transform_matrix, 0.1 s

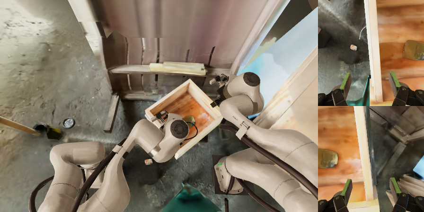R 332 -306 538, 18 10 -98, 59 -80 3, 78. L 115 -9 541, 19 12 -97, 60 -80 2, 78. Camera -147 9 1490, 42 3 -91, 4 -100 -1
right matrix: 0.783 0.595 0.183 0.332 0.586 -0.803 0.104 -0.306 0.209 0.026 -0.978 0.538; gripper: 0.078
left matrix: 0.774 0.604 0.188 0.115 0.593 -0.797 0.120 -0.009 0.222 0.019 -0.975 0.541; gripper: 0.078

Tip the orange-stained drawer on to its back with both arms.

right matrix: 0.757 0.636 0.150 0.333 0.625 -0.772 0.120 -0.296 0.193 0.003 -0.981 0.533
left matrix: 0.755 0.639 0.147 0.106 0.627 -0.770 0.122 -0.032 0.191 -0.001 -0.982 0.535
